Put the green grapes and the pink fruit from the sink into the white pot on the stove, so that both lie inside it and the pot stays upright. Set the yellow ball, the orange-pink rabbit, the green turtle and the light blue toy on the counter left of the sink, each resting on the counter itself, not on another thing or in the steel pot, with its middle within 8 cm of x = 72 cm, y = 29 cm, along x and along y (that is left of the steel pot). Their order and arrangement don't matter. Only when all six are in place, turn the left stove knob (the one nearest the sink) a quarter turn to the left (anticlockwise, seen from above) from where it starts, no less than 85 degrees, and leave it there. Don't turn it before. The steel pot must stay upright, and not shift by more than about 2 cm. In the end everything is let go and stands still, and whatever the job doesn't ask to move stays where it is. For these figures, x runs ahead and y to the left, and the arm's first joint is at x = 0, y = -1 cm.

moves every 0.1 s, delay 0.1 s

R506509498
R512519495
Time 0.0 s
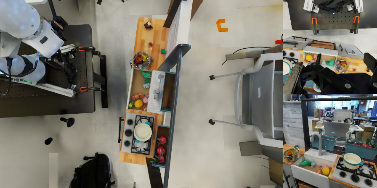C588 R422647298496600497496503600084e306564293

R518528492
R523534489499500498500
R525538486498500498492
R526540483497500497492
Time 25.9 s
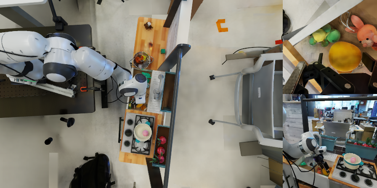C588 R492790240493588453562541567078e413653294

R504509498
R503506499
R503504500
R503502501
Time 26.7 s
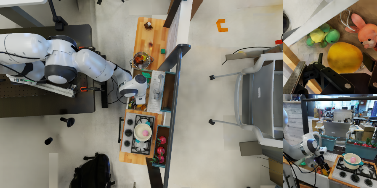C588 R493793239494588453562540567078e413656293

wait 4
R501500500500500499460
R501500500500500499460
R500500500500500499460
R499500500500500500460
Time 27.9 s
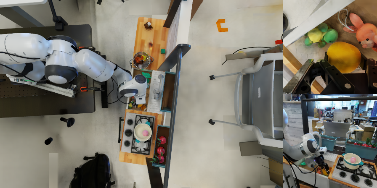C588 R494793240495588453563539567058e413656293

hold
hold
hold
hold
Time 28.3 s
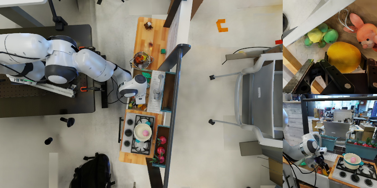C588 R493793239495588453563539567058e413656293

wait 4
R499493503
R500486504
R500479506
R501473508
R501466510
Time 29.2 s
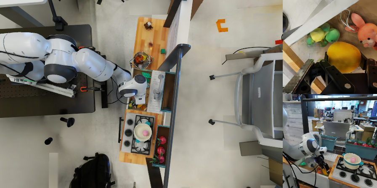C588 R493791240495588453563539567058e413654294

R501463511
R501460515
R501458518500498500490
R502458525500496500490
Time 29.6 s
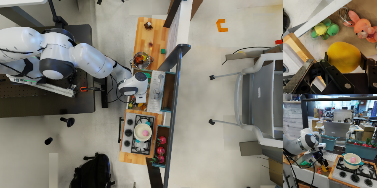C588 R494783242495588453563539567058e414646297

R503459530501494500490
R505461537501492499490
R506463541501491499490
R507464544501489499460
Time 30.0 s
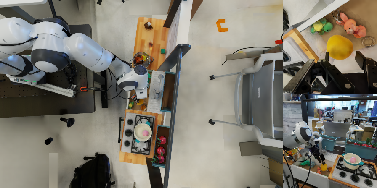C588 R497773251499589454559538571050e413636303

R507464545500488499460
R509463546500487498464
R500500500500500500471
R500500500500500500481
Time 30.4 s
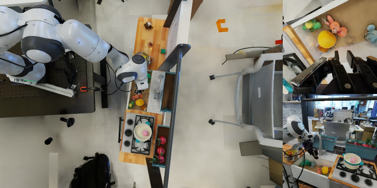C588 R499765264505590456552536577014e412628309

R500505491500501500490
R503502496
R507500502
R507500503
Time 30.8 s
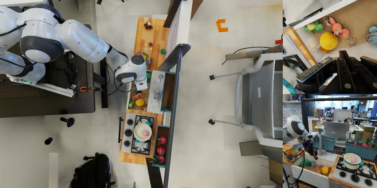C588 R497766262503590456553536577000e412627308

R507500503
R505503498502502499540
R503505491504504499540
R502508485506507498540
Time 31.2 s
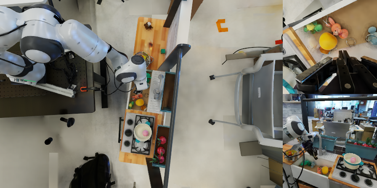C588 R497766263503590456553536577007e412627308

R501509480508508498540
R503507486506507498540
R503506488506506498540
R503506492506505498540
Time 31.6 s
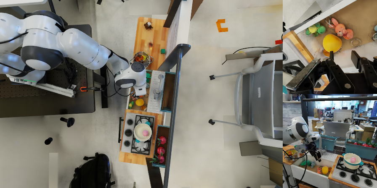C588 R496768257502592461558531575043e413628302

R503507494506505498531
R503505496505504499522
R504505495505504499513
R504505495505503499500
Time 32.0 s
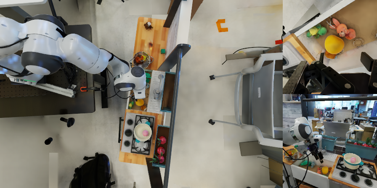C588 R495769255501593464562527574076e413628298

R504505495505504499500
R503506493505504499500
R503505494504503499500
R504504496503502499500
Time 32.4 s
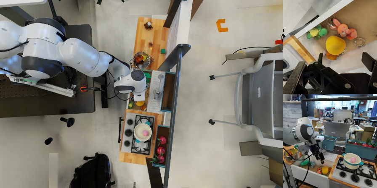C588 R495770253500595468564524572078e413628295

R505504499
R505503501
R506503502
R505503501
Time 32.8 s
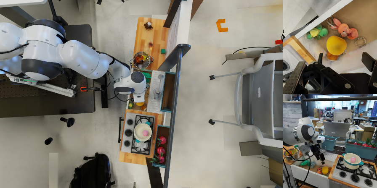C588 R495771252500595469565523572078e413628294

R503503499
R501502498
R500501498
hold
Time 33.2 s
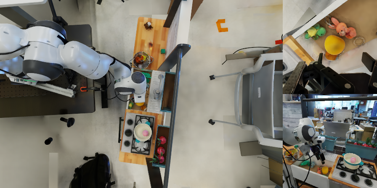C588 R496771252501595470566522572078e413629293

hold
hold
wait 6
R500511494498497503500
R502523487496494505500
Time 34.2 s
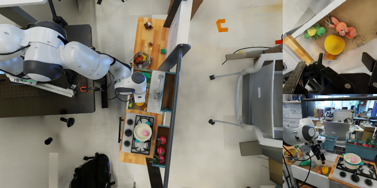C588 R496772252501595470565522572078e413630293

R502535482496494505500
R503542479496495503500
R504536481497496501500
R504532483497497500500
